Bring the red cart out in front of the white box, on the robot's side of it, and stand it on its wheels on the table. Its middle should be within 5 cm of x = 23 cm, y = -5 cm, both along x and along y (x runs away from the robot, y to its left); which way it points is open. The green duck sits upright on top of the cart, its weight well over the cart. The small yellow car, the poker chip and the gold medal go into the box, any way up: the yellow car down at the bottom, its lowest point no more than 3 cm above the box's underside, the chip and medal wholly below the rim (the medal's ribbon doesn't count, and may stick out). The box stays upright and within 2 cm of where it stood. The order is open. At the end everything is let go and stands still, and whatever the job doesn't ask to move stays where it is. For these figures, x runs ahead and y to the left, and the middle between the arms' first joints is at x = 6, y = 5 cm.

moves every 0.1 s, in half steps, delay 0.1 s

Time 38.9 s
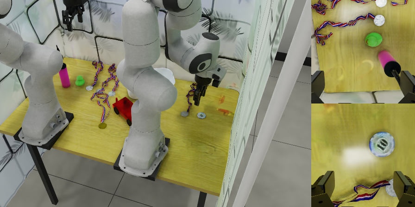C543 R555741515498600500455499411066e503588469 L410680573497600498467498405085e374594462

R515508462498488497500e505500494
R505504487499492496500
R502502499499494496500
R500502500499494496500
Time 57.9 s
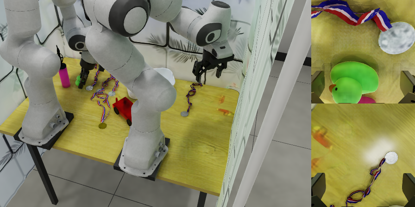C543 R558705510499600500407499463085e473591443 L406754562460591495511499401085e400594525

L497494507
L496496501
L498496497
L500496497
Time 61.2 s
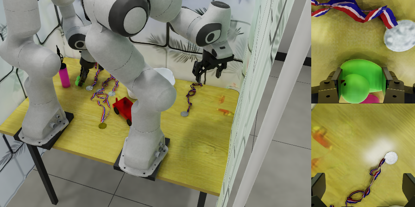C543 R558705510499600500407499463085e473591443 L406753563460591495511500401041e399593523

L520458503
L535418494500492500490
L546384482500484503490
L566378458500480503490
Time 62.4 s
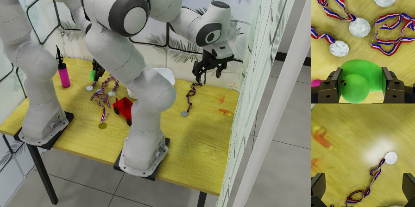C543 R558705510499600500407499463085e473591443 L431731545464592488534501406041e391587498

L564498452495486504490
L569498448495484504490
L579500438494480505490
L564502452494486505490
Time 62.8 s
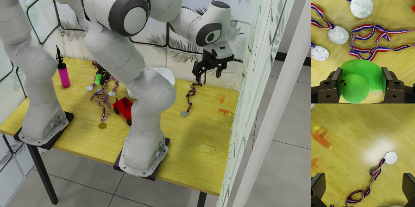C543 R558705510499600500407499463085e473591443 L438730537465593486541502409041e392587497

L569504448492486506490
L572504443492484506490
L583504433492480506490
L590504426492480506490
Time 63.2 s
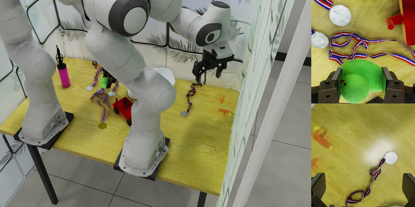C543 R558705510499600500407499463085e473591443 L445729531466593484546502411041e394587497

L592506422492480506490
L592506422492480506490
L592510422492480506490
L592516422490480507490
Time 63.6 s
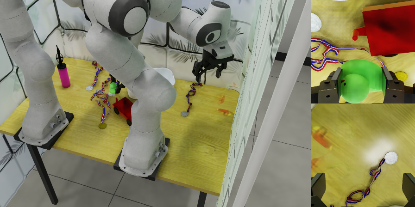C543 R558705510499600500407499463085e473591443 L457729520469593481555502416041e398588498

L590520423490480507490
L578544434490484507490
L565568446491488504490
L548574461491490504490
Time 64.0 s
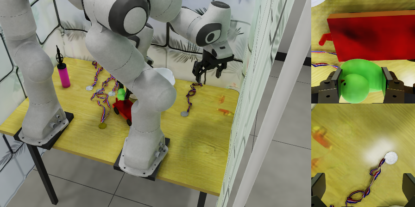C543 R558705510499600500407499463085e473591443 L467731512470593479561502421041e404589501

L533574474491492504490
L526560481491494504490
L523546488494496505490
L523534491495498504490
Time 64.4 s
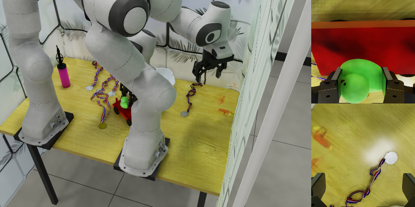C543 R558705510499600500407499463085e473591443 L469739508470592476563500422041e412592506

L523526494
L522520496
L519518496
L518516497
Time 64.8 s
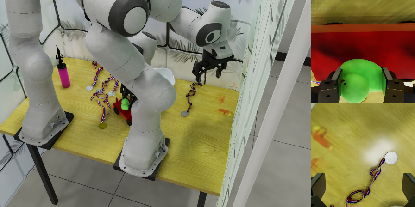C543 R558705510499600500407499463085e473591443 L470741508470592475563500423041e414593507

L518516497
L518516497498498504535
L518516497498498504535
L515516497498500504535
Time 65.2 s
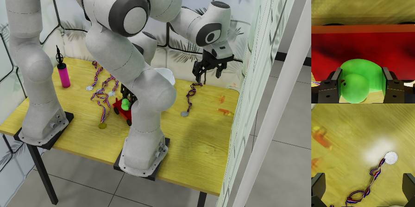C543 R558705510499600500407499463085e473591443 L471742508470592475564500423044e415593508

L510514497500500503528
L506508498498500501516
hold
L498496501
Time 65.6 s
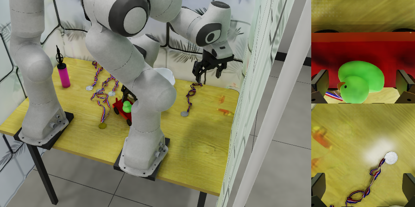C543 R558705510499600500407499463085e473591443 L472744507469591473564500423076e418595510

L497494502
L497492502
L496492501
L496492501
L496492501
L496494501
L503472508
L508452511
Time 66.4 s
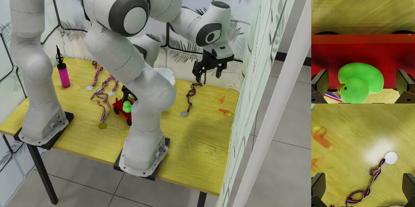C543 R558705509499600500407499463085e473591443 L473744508469591474564500423076e417595510

L513416515
L518386519
L506370508500498497500
L488364494503496493500
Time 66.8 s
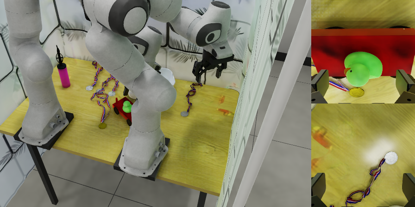C543 R558705509499600500407499463085e473591443 L475733510468592475564501423076e411592505

L455412478503490490494
L431460466505488489494
L415502460504486492495
L428518465503490493500
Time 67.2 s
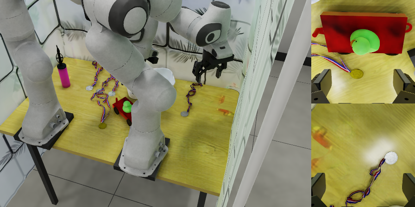C543 R558705509499600500407499463085e473591443 L472719509473593477567501426070e398588496

L441522473503490493500
L455520478503492493500
L463516480503492493500
L468514479503492493500
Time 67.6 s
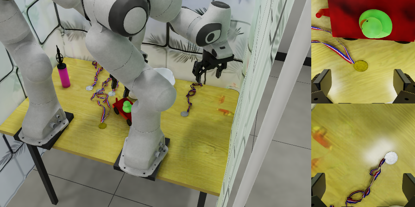C543 R558705509499600500407499463085e473591443 L462721505475594478570502429070e390587490

L472512481503492493500
L476510483503494493500
L477508485503494493500
L480508485503494493500
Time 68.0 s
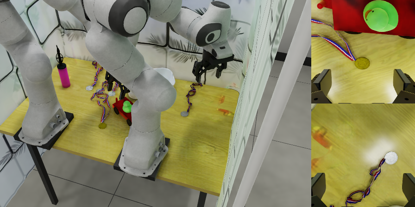C543 R558705509499600500407499463085e473591443 L459722504477595478572501430070e386587487

L480508485501494494500
L483508487502494496500
L487508489502494496500
L494506492502496496500
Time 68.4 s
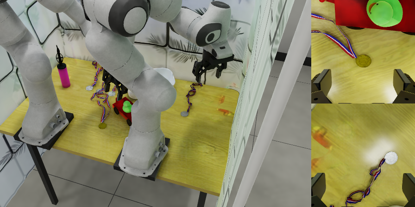C543 R558705509499600500407499463085e473591443 L456723503478595478573501431070e383587485

L497506492
L499504491
L499504491
L497504492
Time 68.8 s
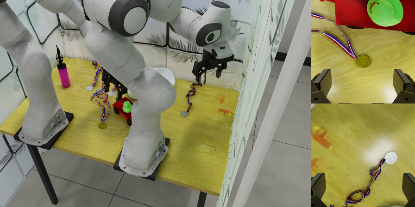C543 R558705509499600500407499463085e473591443 L456723502479595479573500432070e382587485

L496502498
hold
hold
hold
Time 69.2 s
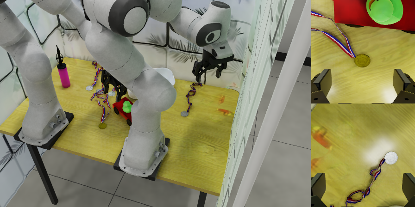C543 R558705509499600500407499463085e473591443 L455723501480596479574500432070e381587484

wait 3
L500506497e506498508
L501520487499498498500e510498520
L497540472498496497500e517496537
L488562457496494495500e529494553
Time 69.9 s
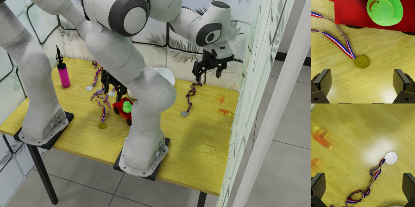C543 R558705509499600500407499463085e473591443 L456724501482596480574500433070e381587484

L479580446498492497500e545494566
L467590447500492500500e562496566
L460590455502492503500e574498558
L461580466504494505500e575500542
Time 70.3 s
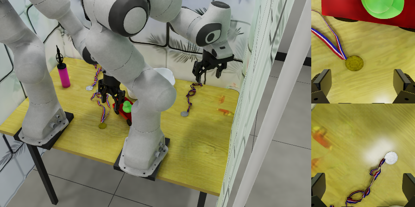C543 R558705509499600500407499463085e473591443 L453733495487597480577497436070e382587490

L470560479502496506500e567502528
L483538490502498506500e550502515
L495522496
L500514500
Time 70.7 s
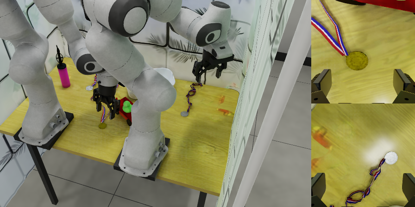C543 R558705509499600500407499463085e473591443 L448740491486597481578499438070e388587495

L503510500
L503510500
L503510500
L503510500
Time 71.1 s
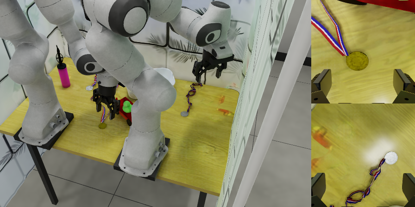C543 R558705509499600500407499463085e473591443 L448741491486597481579499438070e389587495

L504508499
L506504501
L507500500
L506498501
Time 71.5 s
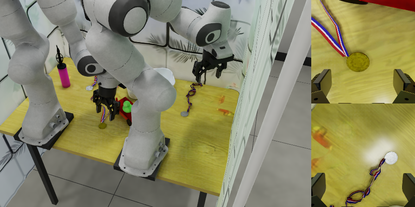C543 R558705509499600500407499463085e473591443 L448742491485597481579500438070e392587495

hold
hold
L497498502
L496498501
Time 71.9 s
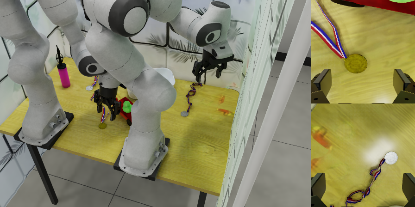C543 R558705509499600500407499463085e473591443 L449742491485597481578500438070e392587495

L496498501
L496498501
L496498501
L496498501
L497498500
L497498500
L497498500
L497498500
L497498500
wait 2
L499500498e497500500
L499510491498500497500e510502497
L499524481498500494500e531504492
L494540475499500491500e554508486
L489556474505502489500e576512480
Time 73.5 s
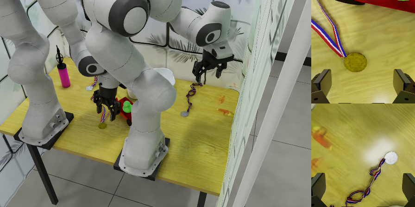C543 R558705509499600500407499463085e473591443 L448743490486597480579498439070e393587495

L478566484511504492500e596518473
L470568497516504496500e601522469
L470562507518504497500e595524468
L478548511514506499500e577522474
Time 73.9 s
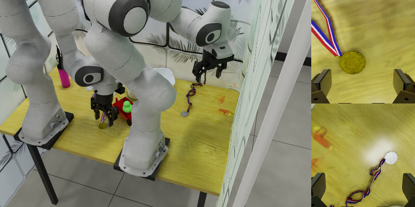C543 R558705509499600500407499463085e473591443 L445749487491598483580497440070e400588492

L487534509510506500500e558516481
L494522509507504500500
L504514509
L506510508
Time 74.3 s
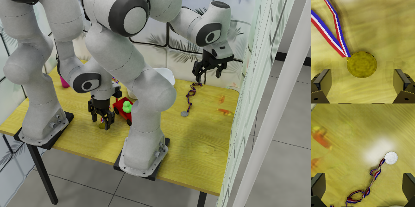C543 R558705509499600500407499463085e473591443 L442753488490599487579500439070e406590490

L506510508
L506510508
L504510505
L502510503
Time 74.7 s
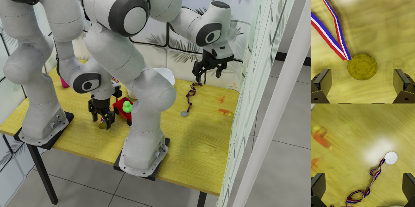C543 R558705509499600500407499463085e473591443 L443753489491599488579499438070e407590490

L504508499
L506504498
L506502498
hold
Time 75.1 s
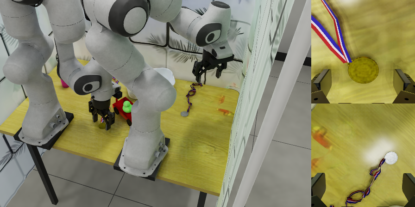C543 R558705509499600500407499463085e473591443 L443754489491599489578500438070e409591489

hold
hold
hold
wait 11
L498498501500500500460
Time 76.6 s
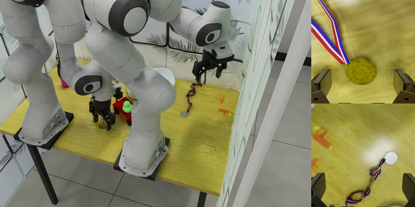C543 R558705509499600500407499463085e473591443 L443755489491599489578500438070e410591489

L498498501500500500460
L498498501500500500460
L498498501500500500460
L493494500500500500460
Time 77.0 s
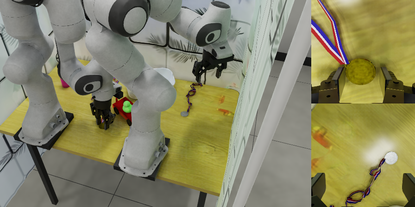C543 R558705509499600500407499463085e473591443 L444754489492599488578499438037e409591489

L500500500
L500500500500500500500
hold
L500500500500500500514
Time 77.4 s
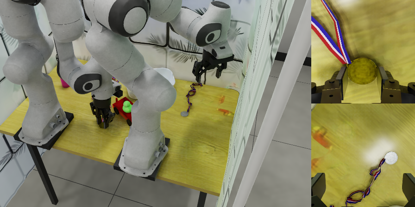C543 R558705509499600500407499463085e473591443 L444753489493599488579499438033e407590490

L505476506490500510467
L509452513481500518467
L513408528480508520463e360474556
L519368540483514514469
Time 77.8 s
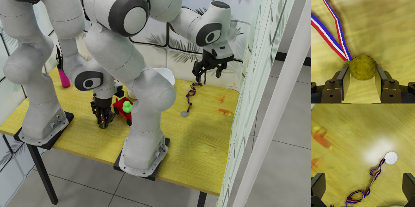C543 R558705509499600500407499463085e473591443 L444751489486598484576501436024e403589492

L525356559489522505484
L500500500500500500500
L500500500500500500500
L483534493503502508500
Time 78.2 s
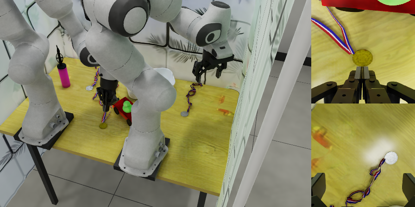C543 R558705509499600500407499463085e473591443 L449736494484596477573496431001e384587497

L483532500504502509499
L494524505504500505499
L500518503
L501514502
